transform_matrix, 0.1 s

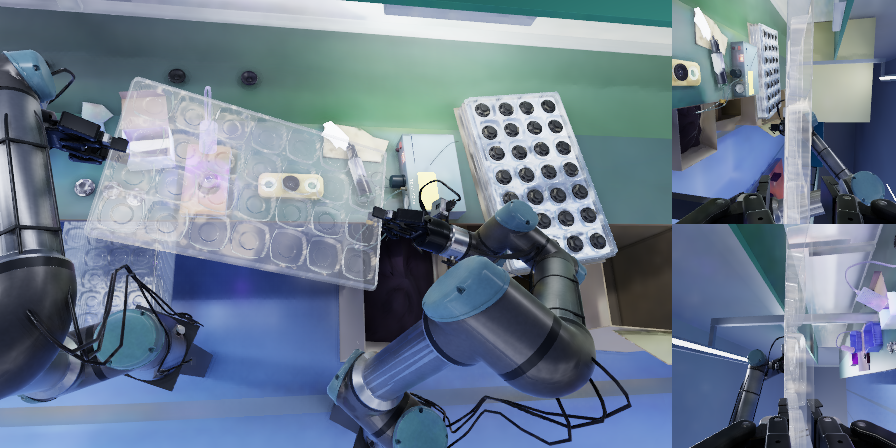R 395 -79 293, -10 97 23, -5 22 -97, 19. L 292 406 410, 20 -95 -23, 6 -23 97, 45. Camera -2 20 1180, 36 -3 -93, 30 -94 14
right matrix: 0.994 -0.048 -0.098 0.395 0.106 0.222 0.969 -0.079 -0.024 -0.974 0.226 0.293; gripper: 0.019
left matrix: 0.979 0.056 0.197 0.292 0.205 -0.228 -0.952 0.406 -0.009 0.972 -0.235 0.410; gripper: 0.045

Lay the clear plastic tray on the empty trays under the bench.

right matrix: 0.994 -0.047 -0.098 0.395 0.106 0.222 0.969 -0.079 -0.024 -0.974 0.225 0.293; gripper: 0.000
left matrix: 0.979 0.056 0.197 0.294 0.205 -0.231 -0.951 0.398 -0.008 0.971 -0.237 0.408; gripper: 0.005
